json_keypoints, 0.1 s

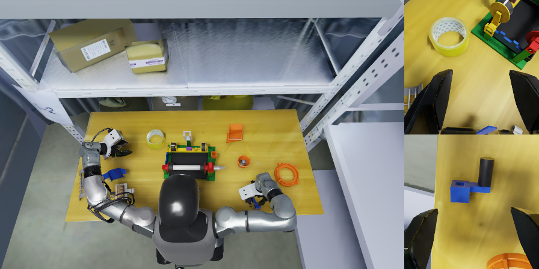R 139 -307 86, -16 -5 -99, 96 23 -17, 67. L 328 275 198, 37 -64 -67, -82 -57 10, 55. Camera -82 -38 1116, 46 -2 -89, 0 -100 2
{"right": {"points": [158.3, -301.8, 204.5, 96.9, -317.5, 93.5, 180.8, -297.5, 78.8]}, "left": {"points": [283.7, 351.5, 279.2, 297.0, 253.3, 201.8, 358.3, 295.8, 194.7]}}

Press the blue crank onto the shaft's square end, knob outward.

{"right": {"points": [154.4, -308.3, 194.5, 90.7, -320.4, 84.2, 176.7, -303.7, 68.6]}, "left": {"points": [283.8, 351.5, 279.4, 297.4, 253.6, 202.0, 358.0, 295.7, 194.9]}}
